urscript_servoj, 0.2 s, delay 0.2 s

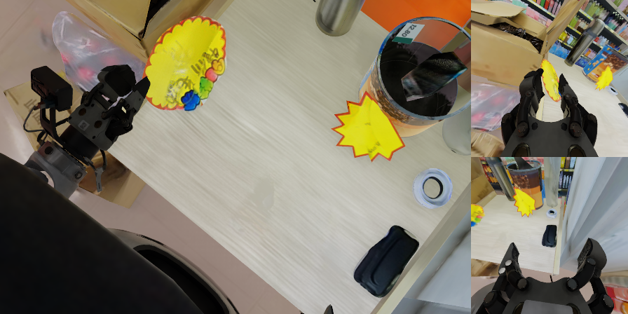R joints -138 -67 85 -113 -76 7 -21, 252 -244 143, 96 14 -26, 15 -99 2, 121. L joints 98 -61 -44 -75 30 5 61, 321 242 88, 100 0 -1, 0 -90 44, 27. Camera 210 -40 1023, 12 10 -99, 63 -78 0
servoj([-2.4086, -1.1689, 1.4862, -1.9796, -1.3336, 0.1289, -0.3674]) # right
rq_move(0) # right
servoj([1.7086, -1.0720, -0.7720, -1.3090, 0.5254, 0.0956, 1.0641]) # left
rq_move(199) # left

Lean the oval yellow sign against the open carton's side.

servoj([1.7992, -1.0369, -0.7601, -1.3731, 0.5412, 0.1138, 1.1186]) # left
rq_move(196) # left
